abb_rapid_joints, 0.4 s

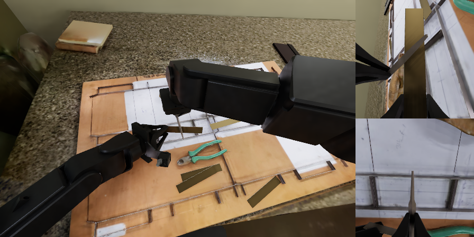R joints -91 -3 102 -62 -112 -53 69, 536 58 107, 4 2 -100, 16 -99 -1, 4. L joints 50 -47 -66 100 -3 -20 -4, 490 101 84, 56 -74 -37, -54 1 -84, 23. Camera 284 110 506, 50 -11 -86, -9 -99 8
T_ROB_R: MoveAbsJ [-90.8,-2.6,102.0,-61.7,-112.2,-53.2,68.5], vmax, fine, tool0;
T_ROB_R: g_MoveTo 4.5;
T_ROB_L: MoveAbsJ [50.0,-46.8,-66.0,100.0,-2.8,-19.7,-4.2], vmax, fine, tool0;
T_ROB_L: g_MoveTo 22.5;

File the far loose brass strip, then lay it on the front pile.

T_ROB_R: MoveAbsJ [-91.7,-5.0,103.5,-52.9,-111.0,-48.2,71.5], vmax, fine, tool0;
T_ROB_R: g_MoveTo 0.0;
T_ROB_L: MoveAbsJ [50.0,-46.8,-66.0,100.2,-2.8,-19.7,-4.2], vmax, fine, tool0;
T_ROB_L: g_MoveTo 8.8;
